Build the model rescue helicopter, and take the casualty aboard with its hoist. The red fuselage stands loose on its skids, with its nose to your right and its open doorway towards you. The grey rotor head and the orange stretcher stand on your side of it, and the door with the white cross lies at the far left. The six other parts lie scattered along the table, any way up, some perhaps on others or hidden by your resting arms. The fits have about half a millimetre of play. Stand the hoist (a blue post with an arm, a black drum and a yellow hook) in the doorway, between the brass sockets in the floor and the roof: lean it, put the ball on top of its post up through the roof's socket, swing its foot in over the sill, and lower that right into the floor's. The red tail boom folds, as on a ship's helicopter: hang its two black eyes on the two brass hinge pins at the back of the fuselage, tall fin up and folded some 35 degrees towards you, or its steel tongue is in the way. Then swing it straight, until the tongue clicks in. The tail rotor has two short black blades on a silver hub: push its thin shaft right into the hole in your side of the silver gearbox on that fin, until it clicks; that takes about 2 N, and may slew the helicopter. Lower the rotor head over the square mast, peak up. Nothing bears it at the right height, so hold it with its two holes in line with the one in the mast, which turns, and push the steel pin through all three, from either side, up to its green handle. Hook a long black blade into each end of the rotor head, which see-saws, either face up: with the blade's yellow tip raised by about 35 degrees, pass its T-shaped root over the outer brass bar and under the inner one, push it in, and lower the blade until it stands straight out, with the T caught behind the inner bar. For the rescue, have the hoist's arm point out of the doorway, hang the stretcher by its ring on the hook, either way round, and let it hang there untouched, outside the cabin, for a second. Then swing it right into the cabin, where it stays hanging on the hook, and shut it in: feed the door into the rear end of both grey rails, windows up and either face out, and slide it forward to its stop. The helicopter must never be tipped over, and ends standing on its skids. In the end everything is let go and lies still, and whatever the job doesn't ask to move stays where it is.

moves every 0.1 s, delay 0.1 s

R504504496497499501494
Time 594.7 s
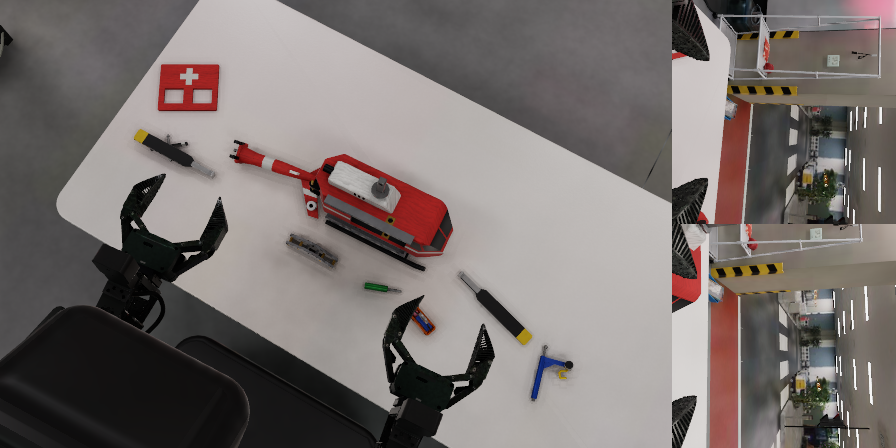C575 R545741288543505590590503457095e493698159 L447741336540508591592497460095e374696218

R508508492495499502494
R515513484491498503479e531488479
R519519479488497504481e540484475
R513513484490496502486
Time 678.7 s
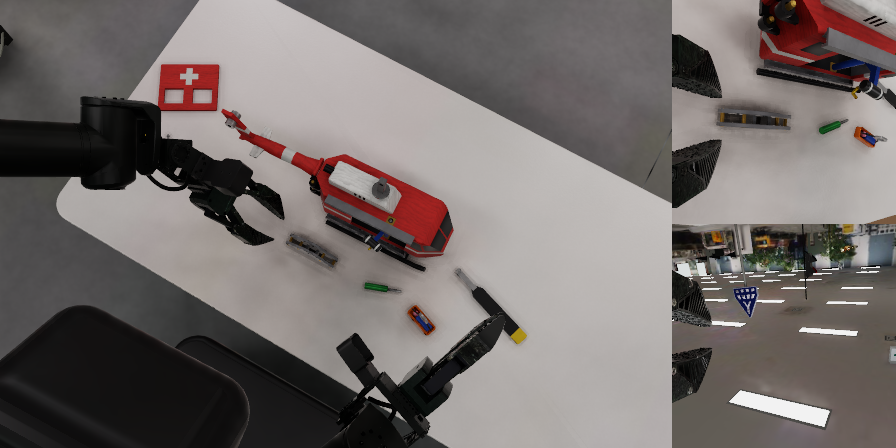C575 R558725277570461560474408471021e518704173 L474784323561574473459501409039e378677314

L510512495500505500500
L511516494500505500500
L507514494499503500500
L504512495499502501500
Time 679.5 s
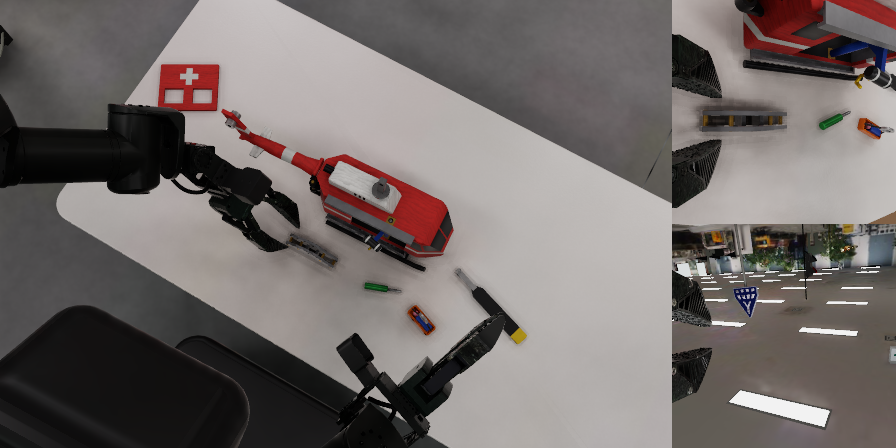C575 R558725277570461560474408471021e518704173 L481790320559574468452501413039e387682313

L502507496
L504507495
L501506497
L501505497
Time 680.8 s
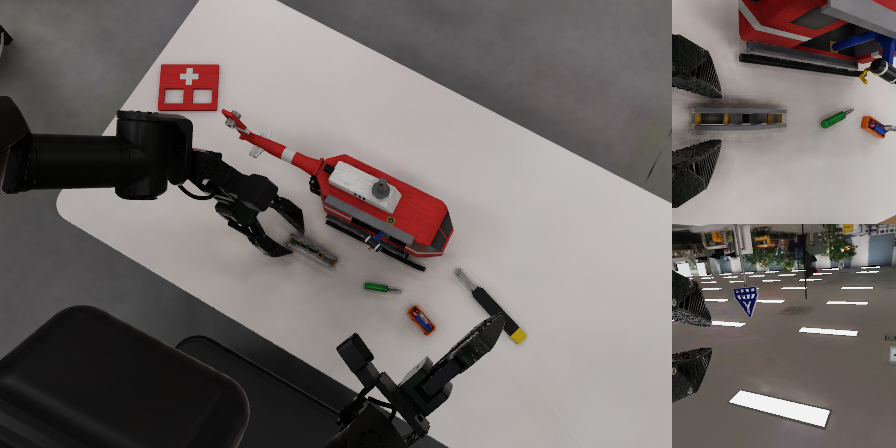C575 R558725277570461560474408471021e518704173 L482793319559574468451501413039e389684312

hold
L500500500500500500461
L500500500500500500461
L500500500500500500471
L500500500500500500481
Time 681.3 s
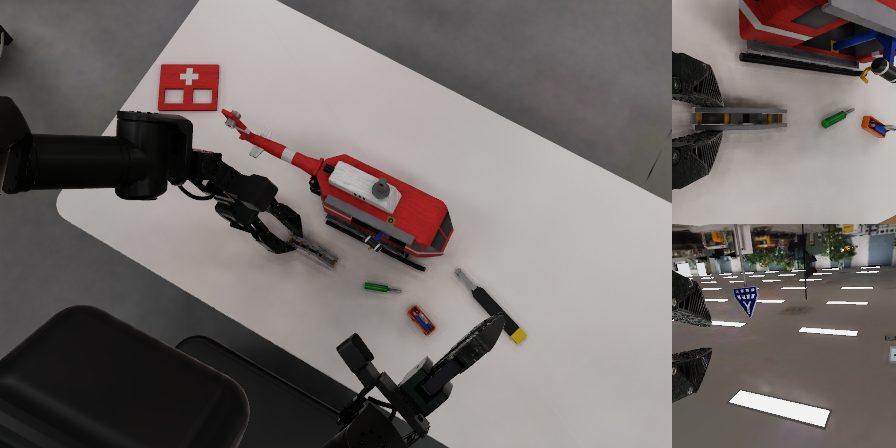C575 R558725277570461560474408471021e518704173 L482794319559574468451501413020e389684312

L500500500500500500481
L500500500500500500481
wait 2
L500498500
L500497500
L500490500
L501485501
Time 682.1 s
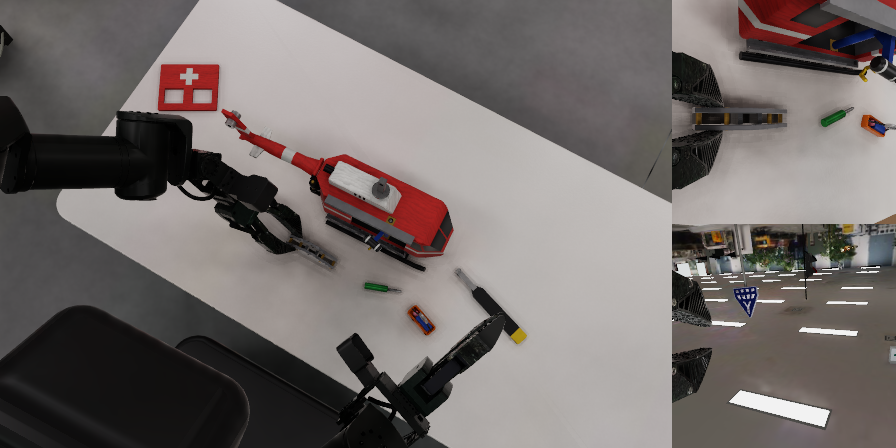C575 R558725277570461560474408471021e518704173 L482792318559574468451500413020e388683313

L502478502
L502474501
L502478502
L502483502
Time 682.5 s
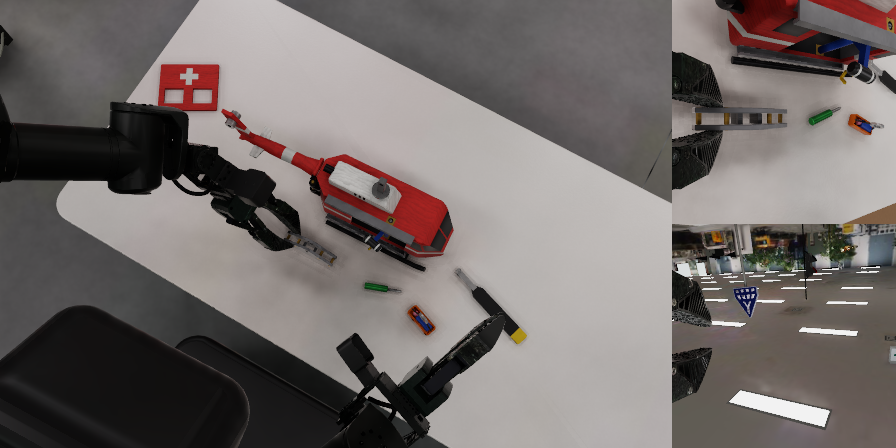C575 R558725277570461560474408471021e518704173 L482785318559574468451500413020e384679314

L501491501
L502495501
L502498501
L502498501
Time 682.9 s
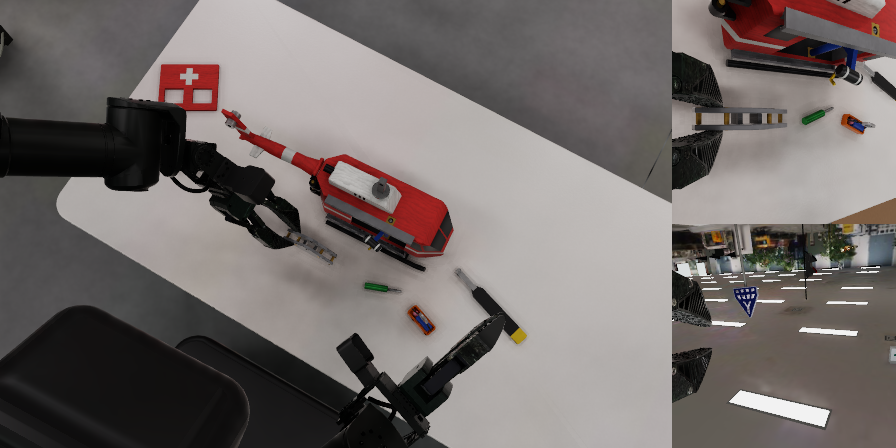C575 R558725277570461560474408471021e518704173 L482783318559574468451501413020e383678315

L502498501
L502498502
L501498501
hold
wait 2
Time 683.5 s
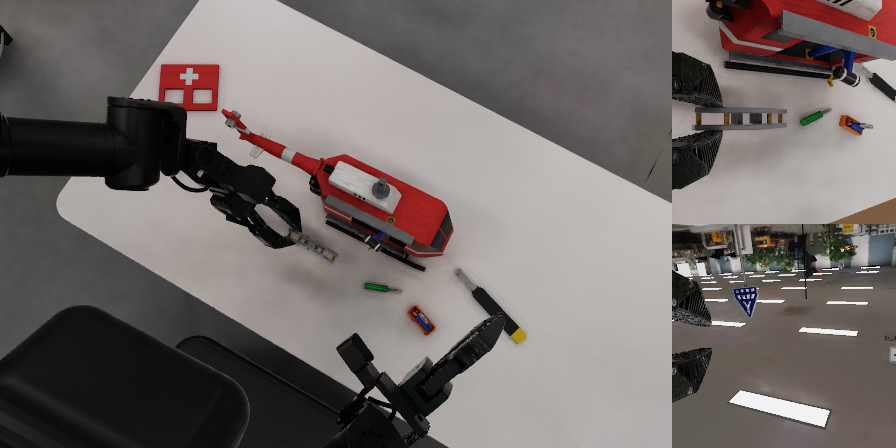C575 R558725277570461560474408471021e518704173 L482782319559574468451501413020e382677315

hold
R499503502498499502500 L502493500
R497506503495498503500 L505487500
R494509504492496505500 L511475500
R491512505489495506500 L514468500
R492509504491495505500 L513471500
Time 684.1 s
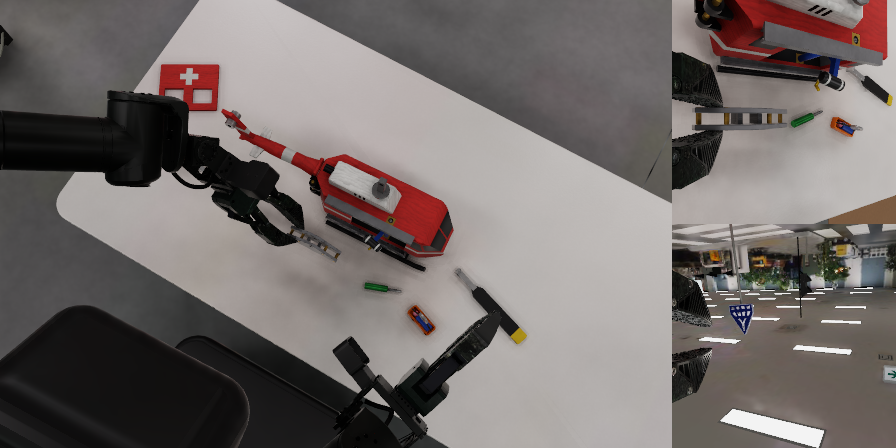C575 R556729279570473566482404481021e521702172 L485774318559574468452500412020e381674317

R492508504492495505500 L512471500500500499490
R492510505490495506500 L511469499
R492509505491495505500 L513469500
R492508506491495505506 L513469500
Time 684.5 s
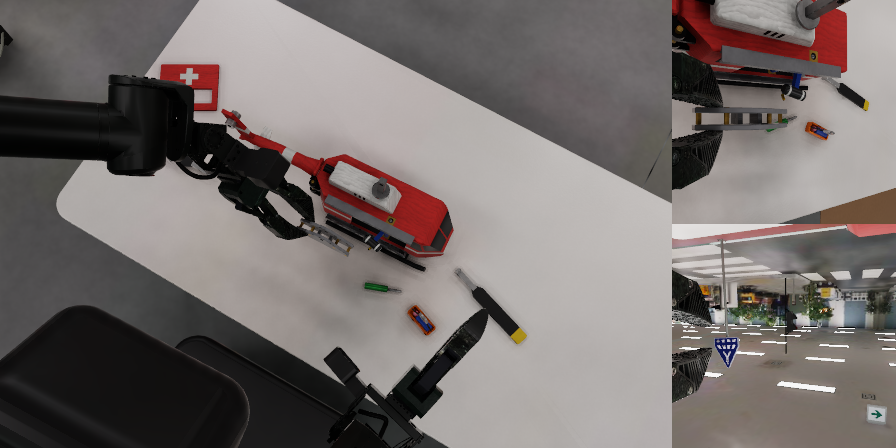C575 R553733280567489573491401492021e526700170 L490763318559574468452500412020e380670319

R492510506490495506506 L513467500500499500490
R493508506491495505505 L513469500
R493508506491495505500 L513469501e500495502
R492509506490495506500e513493500 L513467500e501495503
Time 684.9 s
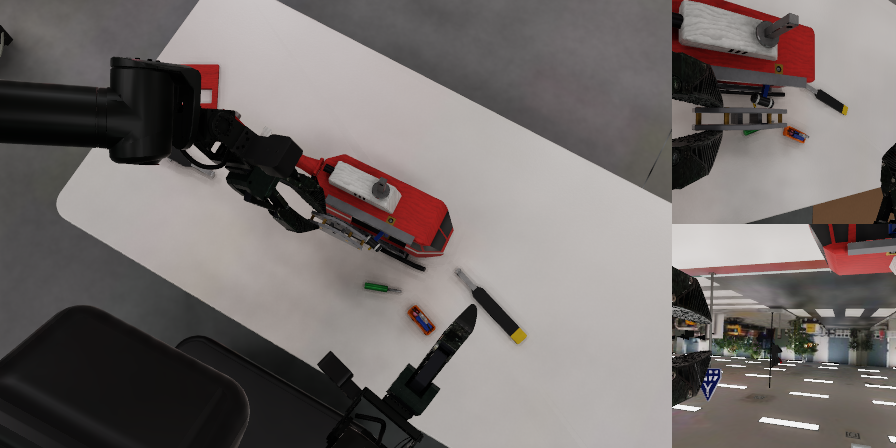C575 R550739282563506578500400507026e532697170 L494751318559574468453500412020e380666321

R493507506491495505500e510494499 L513469500
R493510505490495506500 L514470501
R491512506489494507500 L516468503
R494506506492495505500 L514473502
